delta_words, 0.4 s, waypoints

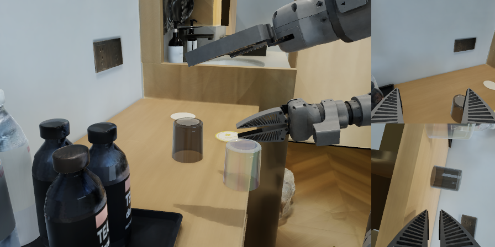R 142 274 734, -98 20 6, -21 -97 -14, 20. L 47 62 510, -76 38 52, 57 1 82, 119. Camera 316, 0 33 94, 100 0 0

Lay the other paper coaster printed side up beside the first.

R right 2 up 56 near 7 tipnear 18 cw 4 tipleft 1 open 12
